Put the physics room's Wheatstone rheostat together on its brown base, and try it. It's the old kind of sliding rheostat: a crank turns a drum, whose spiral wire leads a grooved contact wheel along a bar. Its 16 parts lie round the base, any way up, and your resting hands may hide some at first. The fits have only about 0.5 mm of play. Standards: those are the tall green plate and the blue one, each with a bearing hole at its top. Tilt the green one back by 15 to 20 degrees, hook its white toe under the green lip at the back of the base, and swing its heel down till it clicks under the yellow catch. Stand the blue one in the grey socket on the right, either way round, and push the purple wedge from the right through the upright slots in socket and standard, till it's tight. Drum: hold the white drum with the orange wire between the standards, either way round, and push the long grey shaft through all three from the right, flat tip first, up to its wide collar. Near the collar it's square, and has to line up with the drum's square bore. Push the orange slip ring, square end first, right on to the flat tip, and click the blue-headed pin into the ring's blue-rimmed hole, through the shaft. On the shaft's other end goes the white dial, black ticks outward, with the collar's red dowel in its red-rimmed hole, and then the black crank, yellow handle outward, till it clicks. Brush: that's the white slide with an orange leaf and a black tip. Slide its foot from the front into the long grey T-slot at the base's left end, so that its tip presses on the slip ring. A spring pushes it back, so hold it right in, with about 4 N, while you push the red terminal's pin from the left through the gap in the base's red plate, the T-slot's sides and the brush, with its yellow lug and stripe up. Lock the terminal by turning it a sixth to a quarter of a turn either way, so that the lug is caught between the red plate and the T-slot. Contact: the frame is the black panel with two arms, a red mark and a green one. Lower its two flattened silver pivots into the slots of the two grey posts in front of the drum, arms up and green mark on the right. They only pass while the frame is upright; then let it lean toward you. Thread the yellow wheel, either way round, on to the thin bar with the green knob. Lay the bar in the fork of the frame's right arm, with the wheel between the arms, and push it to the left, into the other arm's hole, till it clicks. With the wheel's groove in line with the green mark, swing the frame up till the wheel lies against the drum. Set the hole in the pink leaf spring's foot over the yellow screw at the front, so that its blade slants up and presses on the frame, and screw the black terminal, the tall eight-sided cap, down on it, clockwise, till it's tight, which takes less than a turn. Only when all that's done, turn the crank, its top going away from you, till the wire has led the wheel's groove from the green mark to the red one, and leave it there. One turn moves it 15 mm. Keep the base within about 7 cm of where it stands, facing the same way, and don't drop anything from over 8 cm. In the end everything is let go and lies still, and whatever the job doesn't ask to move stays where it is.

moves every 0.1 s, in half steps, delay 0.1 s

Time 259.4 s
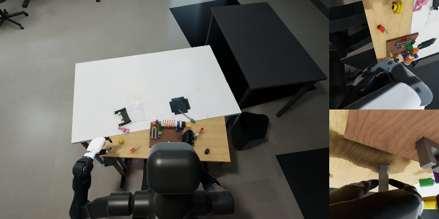C558 R549813385563571532454500589015e570802301 L422771354572568516505471596027e392785271

R500498500500500500490
R500486500
R500476500
R499466501
R499462504
R497460506
R497460506
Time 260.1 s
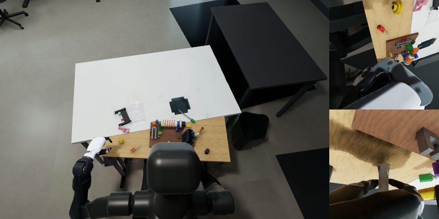C558 R549807385563571532454502589015e570802302 L422771354572568516505471596027e392785271

R499472504
R499484504
R499494501
R499496501
R499496501
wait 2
